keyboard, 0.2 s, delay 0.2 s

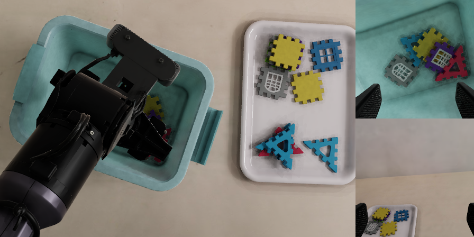R 381 504 -90, -7 12 99, 99 12 6, 100. L -38 623 36, 6 100 6, 82 -1 -57, 75. Camera 729, 7 100 5, 100 -7 0

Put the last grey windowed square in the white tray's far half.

L> a2 f7
